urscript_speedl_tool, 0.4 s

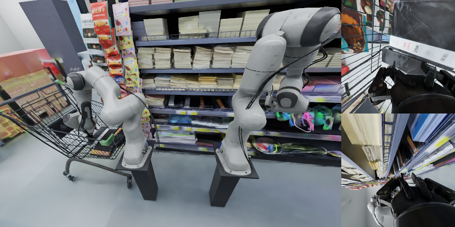R 506 524 804, -64 35 68, 24 94 -26, 35. L -784 834 866, 8 91 41, 1 41 -91, 86. Camera 689, -3 58 81, 100 6 0

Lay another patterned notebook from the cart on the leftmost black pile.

speedl(in_tool([0.000, 0.000, 0.000, 0.00, 0.00, 0.00]), a=5) # right
rq_move(153) # right
speedl(in_tool([-0.052, 0.027, -0.003, -0.15, 0.01, 0.01]), a=5) # left
rq_move(4) # left
